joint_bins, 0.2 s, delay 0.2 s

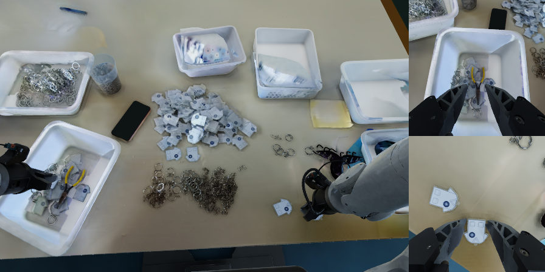R joints 37 -63 -106 -129 113 -8 -7, 227 -304 16, 10 7 -99, 58 -82 0, 44. L joints 111 52 -52 -114 -111 -3 -17, 320 425 124, 35 -13 -93, -33 -94 0, 33. Camera 95 17 799, 43 -2 -90, -5 -100 0

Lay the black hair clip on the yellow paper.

151 123 117 127 129 135 146 159 128 128 128 128 128 128 128 111
